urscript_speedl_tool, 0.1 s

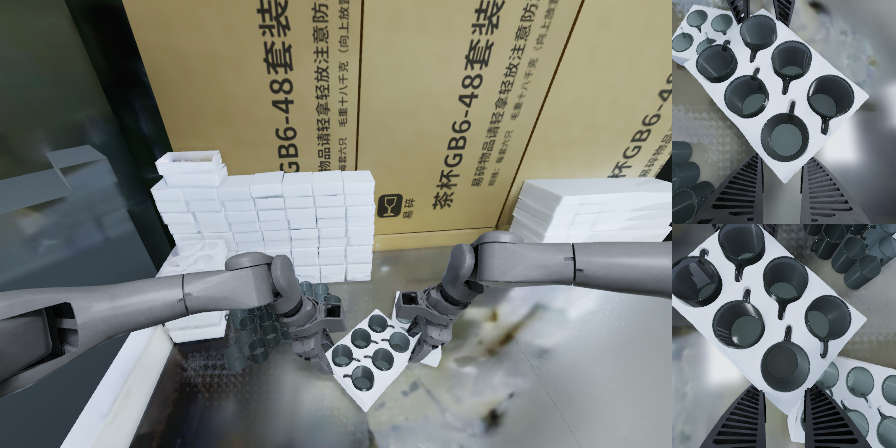R 194 666 418, -19 98 12, 10 -10 99, 53. L -18 669 389, 31 95 8, -3 9 -100, 53. Base. Camera 778, 0 55 84, 100 0 0

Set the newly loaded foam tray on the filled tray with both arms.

speedl(in_tool([-0.041, 0.043, -0.004, 0.00, 0.00, 0.00]), a=5) # right
rq_move(146) # right
speedl(in_tool([0.041, -0.040, 0.018, 0.00, 0.00, 0.00]), a=5) # left
rq_move(146) # left
set_base([0.000, 0.000, 0.00])
